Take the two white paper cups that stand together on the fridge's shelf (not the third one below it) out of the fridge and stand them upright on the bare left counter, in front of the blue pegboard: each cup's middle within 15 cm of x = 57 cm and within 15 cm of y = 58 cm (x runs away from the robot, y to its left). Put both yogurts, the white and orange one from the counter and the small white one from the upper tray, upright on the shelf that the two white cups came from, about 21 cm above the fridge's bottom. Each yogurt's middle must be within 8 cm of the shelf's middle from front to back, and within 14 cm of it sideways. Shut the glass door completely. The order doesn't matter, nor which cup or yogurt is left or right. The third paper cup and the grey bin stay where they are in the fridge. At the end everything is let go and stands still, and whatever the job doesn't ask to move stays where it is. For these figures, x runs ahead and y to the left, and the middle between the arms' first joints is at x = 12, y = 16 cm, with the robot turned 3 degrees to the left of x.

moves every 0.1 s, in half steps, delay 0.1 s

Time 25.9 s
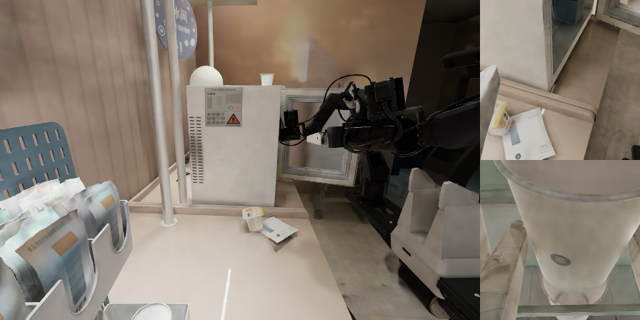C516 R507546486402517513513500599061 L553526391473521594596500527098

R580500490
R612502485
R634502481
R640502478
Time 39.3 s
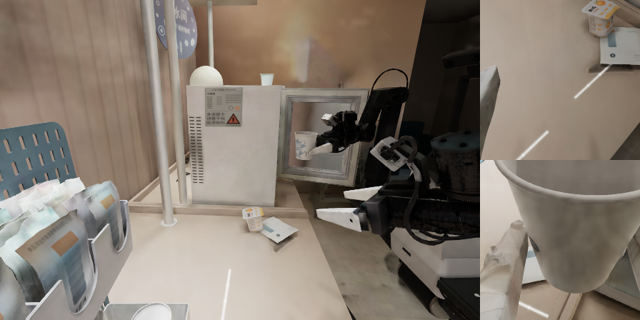C516 R552546432410517461460500592061 L541545343440531574577498563098

R475504381500460500490 L531448625506530506500
R471502401502466502490 L531448625506530506500
R476502433502478500490 L531450625506532504500
R483502456500486500490 L529456625506530502500
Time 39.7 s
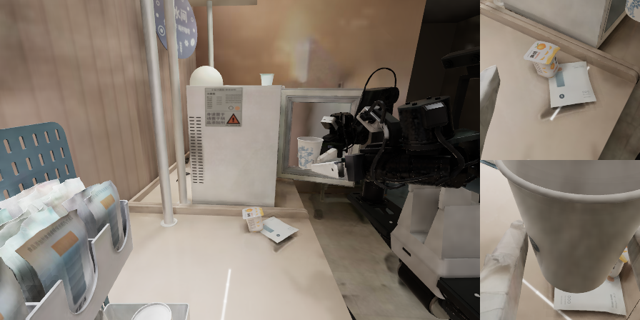C516 R548546410423517439438500579061 L547534367456525586589500546098

R493502478500492500490 L525462609506526502500
R498504490 L520468594504522502500
R500502496 L512480562502514502500
L509488542502510500500
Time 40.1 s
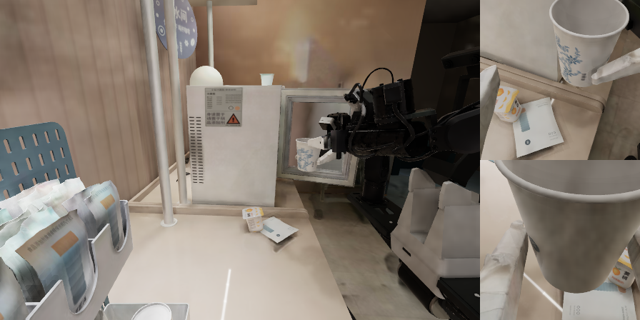C516 R547546407425517436435501576061 L552526386470522593595501530098

L503496520
L500500510
L498504504
L498504504
